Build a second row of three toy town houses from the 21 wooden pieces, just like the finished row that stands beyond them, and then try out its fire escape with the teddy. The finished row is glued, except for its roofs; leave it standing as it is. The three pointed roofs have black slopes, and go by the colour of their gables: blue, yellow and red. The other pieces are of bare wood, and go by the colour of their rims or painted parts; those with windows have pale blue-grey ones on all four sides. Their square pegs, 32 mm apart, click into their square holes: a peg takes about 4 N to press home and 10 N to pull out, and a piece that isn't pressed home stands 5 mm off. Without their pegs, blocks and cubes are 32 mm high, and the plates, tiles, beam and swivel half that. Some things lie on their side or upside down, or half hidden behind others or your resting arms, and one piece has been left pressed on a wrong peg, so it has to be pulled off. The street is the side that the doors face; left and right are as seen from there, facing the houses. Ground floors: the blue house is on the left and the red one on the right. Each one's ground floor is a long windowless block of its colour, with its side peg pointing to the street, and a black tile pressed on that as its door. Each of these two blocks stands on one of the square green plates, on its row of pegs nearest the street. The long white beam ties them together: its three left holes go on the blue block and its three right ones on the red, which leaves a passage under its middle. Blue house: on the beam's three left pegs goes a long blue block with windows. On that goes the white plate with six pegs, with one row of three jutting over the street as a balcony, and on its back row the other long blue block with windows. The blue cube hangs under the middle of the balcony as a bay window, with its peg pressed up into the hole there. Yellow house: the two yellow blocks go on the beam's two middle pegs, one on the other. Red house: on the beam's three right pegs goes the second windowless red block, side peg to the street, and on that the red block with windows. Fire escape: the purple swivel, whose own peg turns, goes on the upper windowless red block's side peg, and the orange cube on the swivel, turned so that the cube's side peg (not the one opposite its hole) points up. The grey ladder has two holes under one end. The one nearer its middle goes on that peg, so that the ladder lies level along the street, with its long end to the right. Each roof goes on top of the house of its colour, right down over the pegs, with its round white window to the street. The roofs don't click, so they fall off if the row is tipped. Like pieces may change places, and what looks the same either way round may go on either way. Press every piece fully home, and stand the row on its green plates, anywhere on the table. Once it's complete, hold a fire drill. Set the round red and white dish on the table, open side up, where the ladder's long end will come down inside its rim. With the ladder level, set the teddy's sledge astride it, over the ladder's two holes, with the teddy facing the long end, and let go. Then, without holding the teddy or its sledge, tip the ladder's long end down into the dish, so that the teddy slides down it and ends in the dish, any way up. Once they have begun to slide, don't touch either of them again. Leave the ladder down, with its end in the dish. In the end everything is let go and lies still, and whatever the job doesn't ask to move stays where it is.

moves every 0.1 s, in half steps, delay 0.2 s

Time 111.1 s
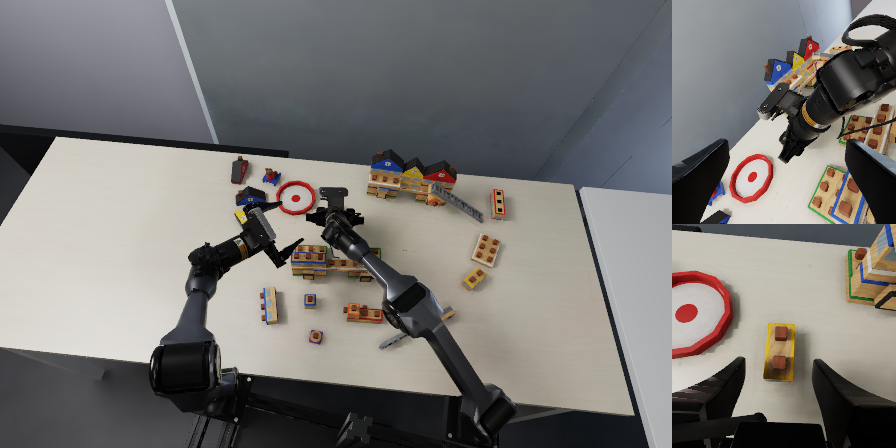C559 R506752410505571570600499493059 L477706373572528563552538424097

hold
hold
R501516507
R503530513
R505532514
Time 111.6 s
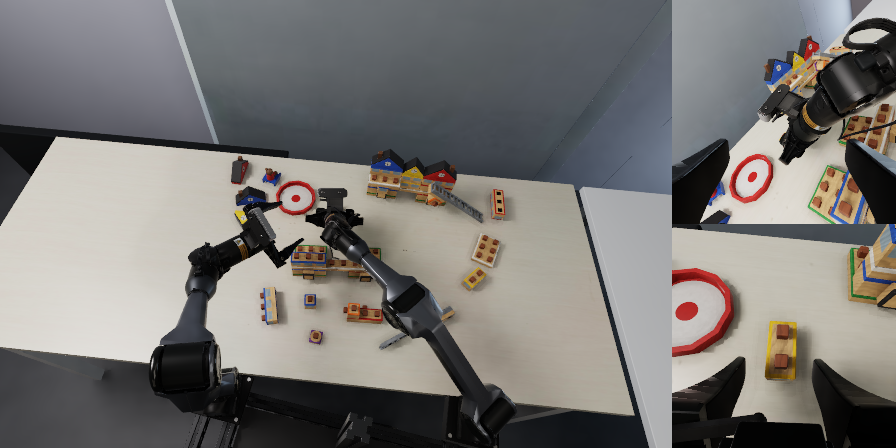C559 R506752410505571570600499494059 L477706373572528563552538424097

R506530516
R506522516
R507516517
R508512515
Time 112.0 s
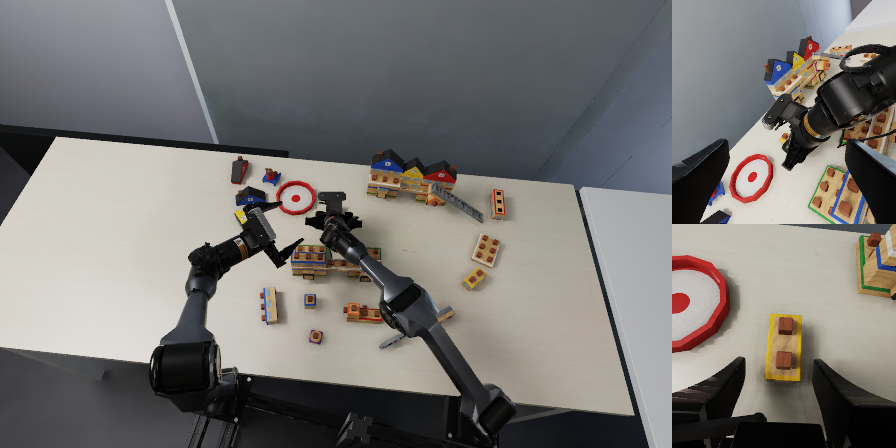C559 R505759411505571570600499494059 L477706373572528563552538424097

R508510512
R508512512
R508512512
R508514512
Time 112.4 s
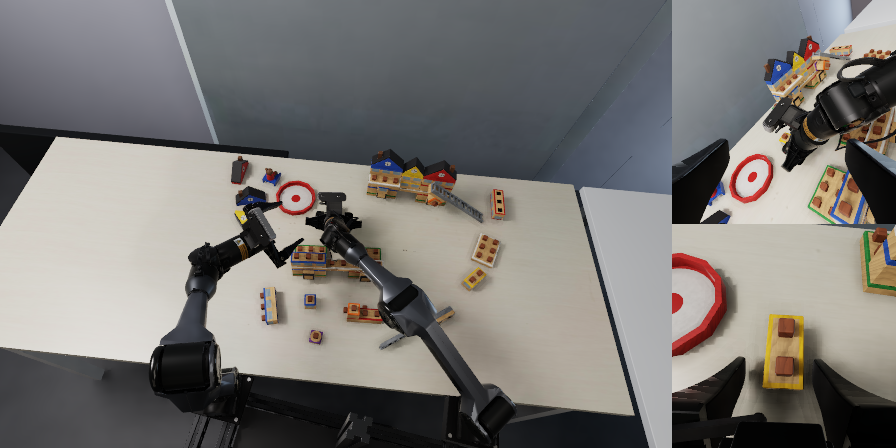C559 R505761412505571570600500494059 L477706373572528563552538424097

R509510508
R510506505
R510502502
R511500501
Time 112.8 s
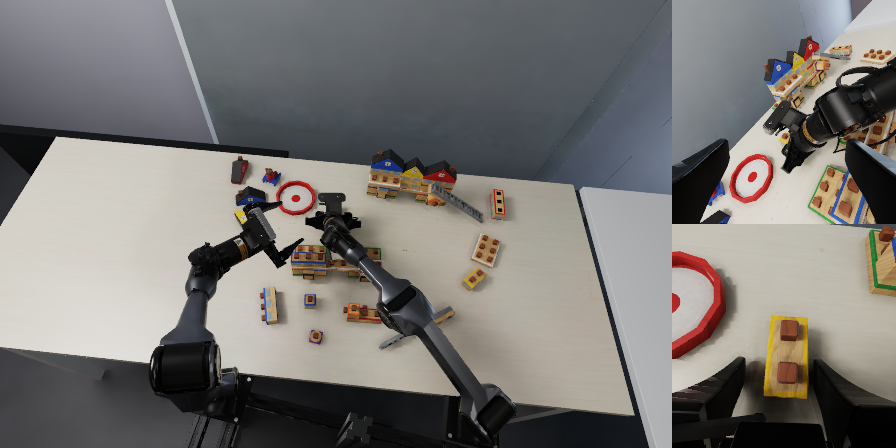C559 R505763414504570571600500494059 L477706373572528563552538424097

R511502501
R511502501
R511500501
R508500501
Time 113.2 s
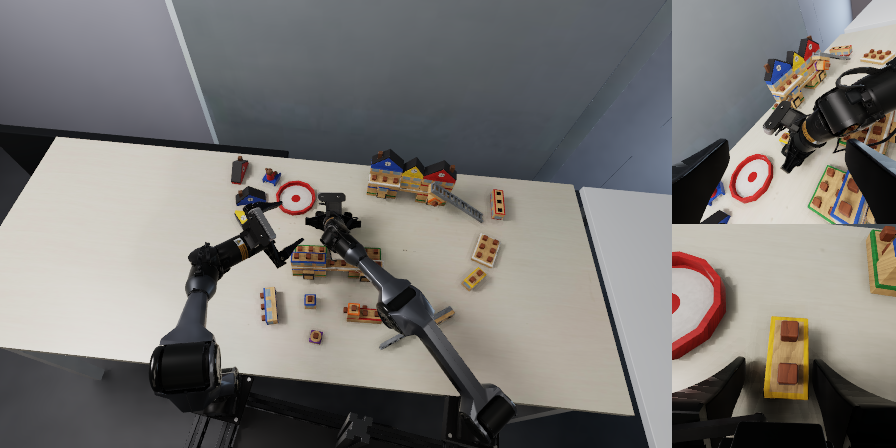C559 R505763414504570571600500494059 L477706373572528563552538424097

hold
hold
hold
hold
